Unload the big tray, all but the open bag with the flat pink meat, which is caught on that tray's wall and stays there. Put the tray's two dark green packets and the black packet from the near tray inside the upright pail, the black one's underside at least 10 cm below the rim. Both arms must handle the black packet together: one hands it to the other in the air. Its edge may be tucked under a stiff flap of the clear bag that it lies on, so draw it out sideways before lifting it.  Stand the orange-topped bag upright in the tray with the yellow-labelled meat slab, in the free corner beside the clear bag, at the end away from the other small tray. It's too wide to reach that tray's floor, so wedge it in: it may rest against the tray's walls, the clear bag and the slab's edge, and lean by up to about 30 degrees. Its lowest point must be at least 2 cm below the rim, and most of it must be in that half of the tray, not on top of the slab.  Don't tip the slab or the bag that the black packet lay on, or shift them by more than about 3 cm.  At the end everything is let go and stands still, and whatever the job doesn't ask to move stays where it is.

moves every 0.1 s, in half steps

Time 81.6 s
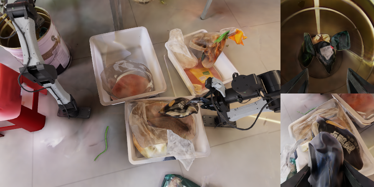C566 R568666313431572501528526592041 L366665416450575543557491582054

R427448514509484521490 L559480486497542501500
R425450515510482523490 L562486485497542501500
R426452516510480523490 L563486483497542501500
R424454516510478523490 L565488480497542501500
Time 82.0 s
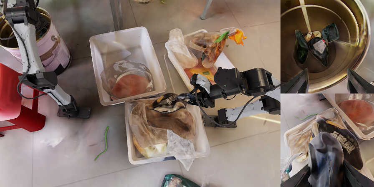C566 R555667318430571502525522594041 L376660412460574554571489569054

R424458516510478523490 L565490480497542501500
R425460515512478524490 L570494478497544501505
R425460515511478526490 L574496476497546501505
R436462509510478523490 L568500479497540501500
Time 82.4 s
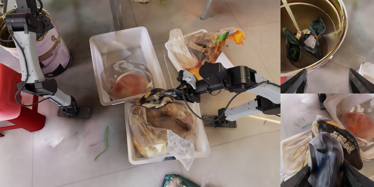C566 R542667323425567502519518597041 L387657407471572563583487553059

R462466500506482519490 L568500477497542501500
R486464488503484515490 L575502474497544501500
R495458484501488516490 L565504480496540503500
R497456485501490516490 L568504477497540501500
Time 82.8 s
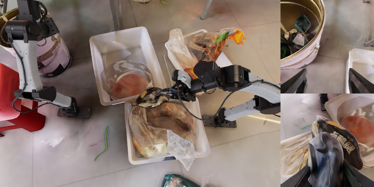C566 R539668324425567501516516597041 L397654401484570569592485536059

R498456487501490516490 L573506473496544503500
R498456487501490516490 L563508479496538503500
R499458488499492515490 L565506475496540503500
R502462492500496513490 L571508472496542503500
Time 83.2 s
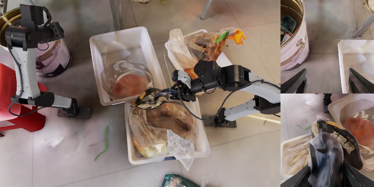C566 R538667323424565498512517598041 L408653396498568573597484517059

R503468495502498510490 L563510479496538503500
R505474498501500507490 L566510474496538503500
R505482498 L572508470498542504500
R504492500 L559510477498536504500
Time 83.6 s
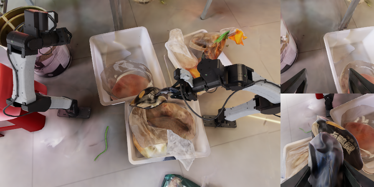C566 R538663323421562497510517598041 L417652391512567573599483500059

L560508475498536504500
L569506473499542502500
R500504500 L559506481499536502500
R500504500 L564504477501536503500
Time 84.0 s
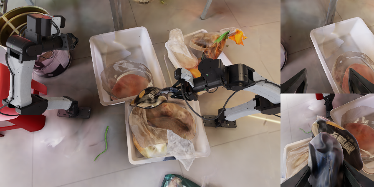C566 R538663323421561497510517598041 L427652384527565571596482479059

R500504500 L574504471503542504500
L561504478501534503500
L561504478501534503505
L570502474503538504505
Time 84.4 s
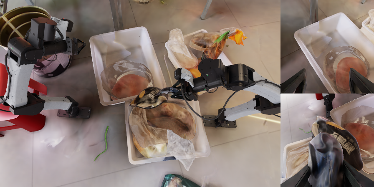C566 R538663323421561497510517598041 L437651378541563566590482461062

L561506478503534504500
L563506474503534504500
L570504469504538505500
L563504474504534505500
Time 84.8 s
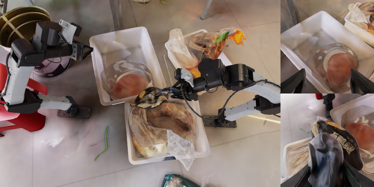C566 R538663323421561497510517598041 L447650372554561558581482444063

L565506471503534506500
L574506467503538506500
L569506471504534505500
L570506469506534505500
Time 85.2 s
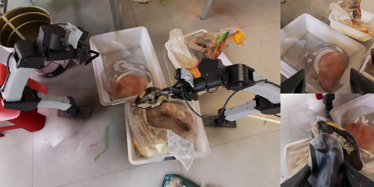C566 R538663323421561497510517598041 L455648366565557550569482430063

L578510464505538507500
L573512468505534507500
L577512466507534508500
L580512459507538508500
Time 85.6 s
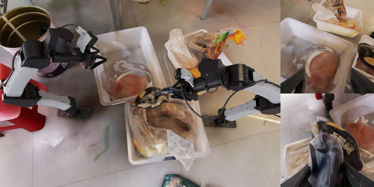C566 R538663323421561498511517598041 L466648359573556539556484418063

L578512459507536508500
L579510458508536506500
L583506453509538505500
L580502451510538503500
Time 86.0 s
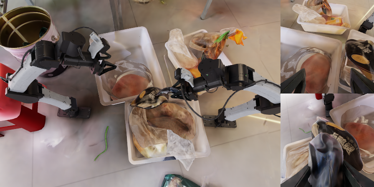C566 R538663323421561498511517598041 L477650352578556527541487410063

L582502448511538501500
L582498446512538499500
L579496444512538499500
L580496443512538499500
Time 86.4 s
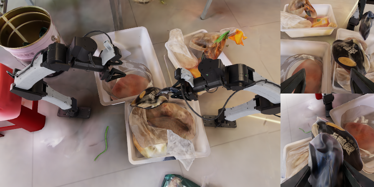C566 R538663323421561498511517598041 L489650343582555515524491403063

L581494441513538498500
L577492443511538497500
L558494458510530498500
L551494463509526496500
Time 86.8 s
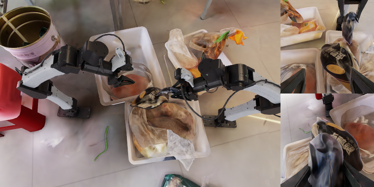C566 R538663323421561498511517598041 L498651336584554505509494401063

L547492466509524496500
L547494466509522496500
L545498470508520497500
L539498473507518499500
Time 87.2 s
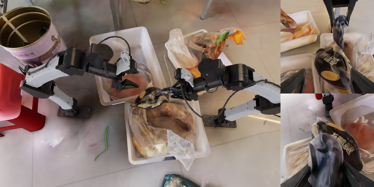C566 R538663323421561498511517598041 L503651332585553499501497400063

L534494477505516498500
L533494481506516497500
L531496480505514498500
L533498481505514498500
